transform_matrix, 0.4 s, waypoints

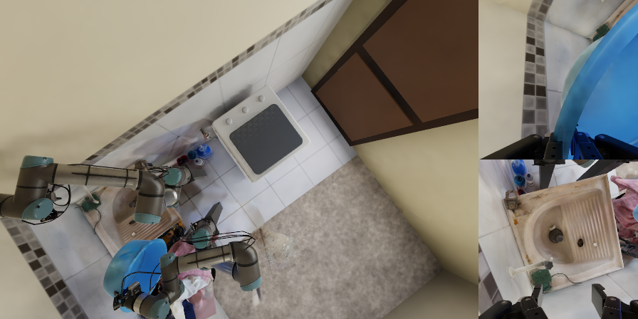R 420 -288 586, 19 13 -97, 8 99 15, 62. L 391 221 510, 82 -36 -45, -48 1 -88, 9. Camera -420 -67 1495, -3 -5 -100, -90 43 1
right matrix: -0.978 0.077 0.193 0.420 0.104 0.986 0.131 -0.288 -0.181 0.148 -0.972 0.586; gripper: 0.062
left matrix: -0.316 -0.480 0.819 0.391 -0.934 0.005 -0.357 0.221 0.167 -0.877 -0.450 0.510; gripper: 0.009

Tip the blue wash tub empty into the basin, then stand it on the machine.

right matrix: -0.978 0.076 0.192 0.420 0.102 0.986 0.131 -0.288 -0.179 0.148 -0.973 0.586
left matrix: -0.143 -0.709 0.690 0.288 -0.988 0.058 -0.145 0.340 0.063 -0.702 -0.709 0.560; gripper: 0.000
